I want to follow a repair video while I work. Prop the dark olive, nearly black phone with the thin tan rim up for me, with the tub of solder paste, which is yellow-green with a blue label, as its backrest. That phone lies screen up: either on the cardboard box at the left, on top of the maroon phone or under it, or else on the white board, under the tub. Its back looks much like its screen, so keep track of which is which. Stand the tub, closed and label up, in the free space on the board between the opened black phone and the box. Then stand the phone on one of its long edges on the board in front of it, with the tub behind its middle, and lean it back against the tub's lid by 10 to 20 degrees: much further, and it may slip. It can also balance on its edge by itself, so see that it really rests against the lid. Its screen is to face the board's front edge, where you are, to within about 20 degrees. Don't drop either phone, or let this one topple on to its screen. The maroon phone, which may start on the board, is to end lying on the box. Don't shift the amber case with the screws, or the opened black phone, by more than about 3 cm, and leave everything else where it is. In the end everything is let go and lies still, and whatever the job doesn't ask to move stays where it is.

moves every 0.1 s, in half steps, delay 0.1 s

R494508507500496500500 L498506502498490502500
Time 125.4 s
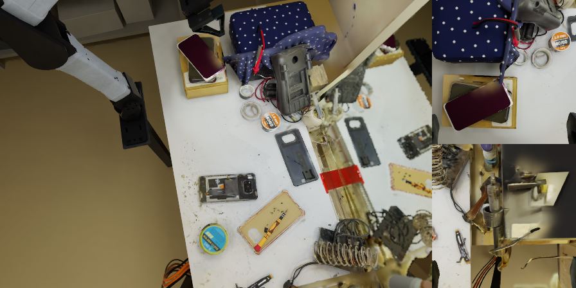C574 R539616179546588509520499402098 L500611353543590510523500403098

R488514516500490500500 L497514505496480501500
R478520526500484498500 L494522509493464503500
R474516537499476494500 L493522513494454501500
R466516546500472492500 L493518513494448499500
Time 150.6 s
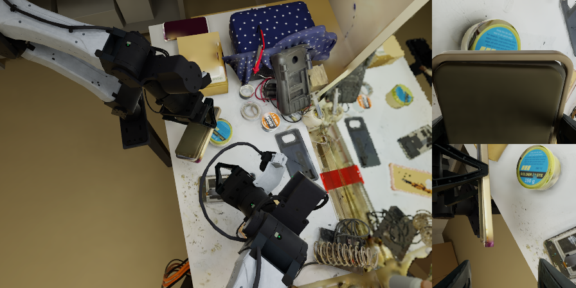C574 R502644276458563566562573470051 L490656308547585478580448471081

R498474500509500506500 L512482474497496485490
R500474500509500504500 L512484480497496487490
R500476500507500504500 L510484482496498489490
R498476502507500504500 L510484484496498489490
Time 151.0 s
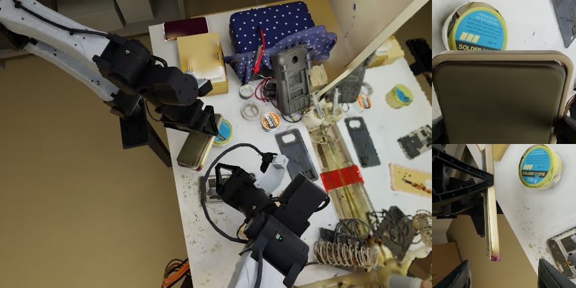C574 R501644276457561566560574470051 L492656303552582477577443471081

R498476502507502504500 L508484481498500489490
R498476500507502504500 L508484481498500489490
R498480500506502501500 L510484482498498489490
R500486500 L508486490498498491490
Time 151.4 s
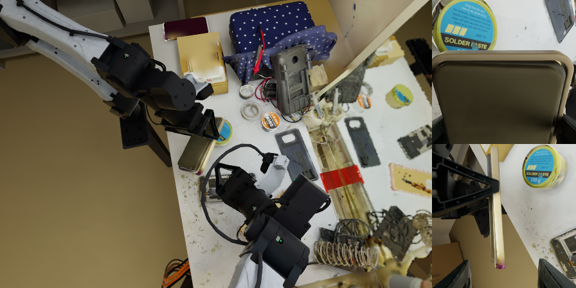C574 R501642276457560567559575471051 L493655301554580475574440470081

R500496502 L505488495497496493490
L505486497497496495490
L505486497497498495490
L505484495497498493490
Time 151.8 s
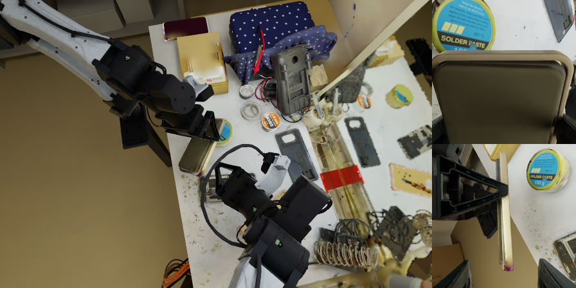C574 R501640276457559569559576472051 L493655300555580476574440470081

L505482495497498493490
L505486497497498495490
L504488499
L504490499
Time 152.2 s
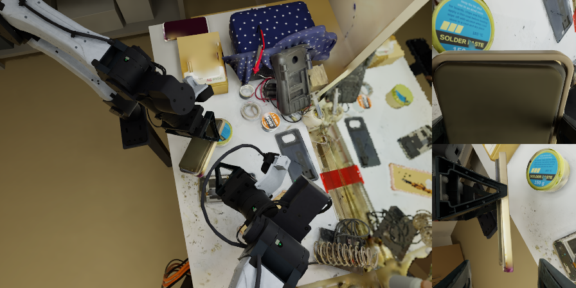C574 R501640276457559569559576472051 L493655300555580476574440470081

L504490499
L504490499
L502490498
L502490498
L502490498
L502490498
L502490498
L502492498
L502496498
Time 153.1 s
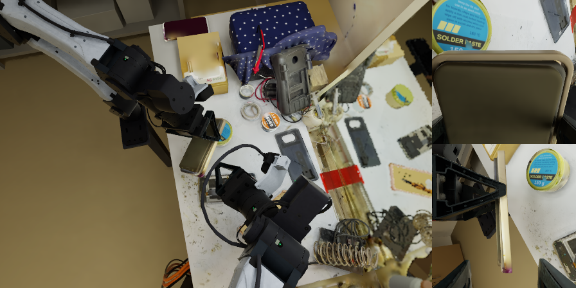C574 R501640276457559569559576472051 L493654300556579475574439471081

hold
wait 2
R484516515
R469532532
R455544537
